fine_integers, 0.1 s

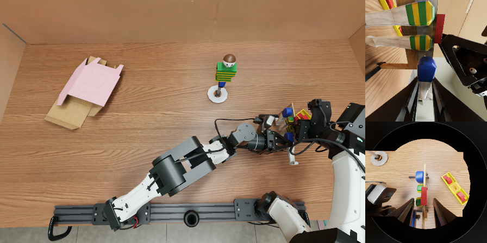R 266 -369 150, 56 -2 -83, -4 -100 0, 40. L 207 -330 118, -13 -99 1, 2 0 100, 25. Camera 55 32 784, 35 -1 -94, -3 -100 0
26637,-36897,14972,29965,-548,9228,3995,20700,-32984,11796,15626,-872,-1153,2477

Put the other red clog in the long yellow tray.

27125,-36821,14473,29825,-633,9325,3990,20686,-33093,11530,15709,-883,-1021,1472
